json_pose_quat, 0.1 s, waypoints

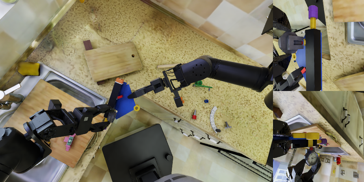R 435 -15 155, -1 92 -40, -22 39 89, 6. L 378 98 181, -16 -70 -69, 69 -58 43, 54. Camera 363 79 799, 13 -20 -97, -36 -92 14
{"right": {"position": [0.435, -0.015, 0.155], "rotation": [0.056, -0.095, 0.832, 0.543], "gripper": 0.006}, "left": {"position": [0.378, 0.098, 0.181], "rotation": [0.329, 0.863, 0.320, -0.212], "gripper": 0.054}}

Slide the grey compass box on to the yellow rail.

{"right": {"rotation": [0.056, -0.095, 0.830, 0.548], "gripper": 0.000}, "left": {"position": [0.378, 0.098, 0.179], "rotation": [0.325, 0.864, 0.318, -0.217], "gripper": 0.013}}
